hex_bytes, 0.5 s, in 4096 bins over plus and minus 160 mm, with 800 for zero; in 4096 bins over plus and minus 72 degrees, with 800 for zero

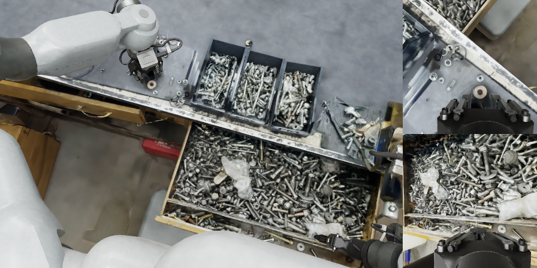R 317 1033 23, -45 86 23, 83 50 -24, 1. L -151 976 469, 0 100 0, -92 0 -39, 35. Camera 1010, 0 96 30, 100 0 0

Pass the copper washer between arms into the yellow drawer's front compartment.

6FFBEA7987997DB7CAFFF800800800800800800989
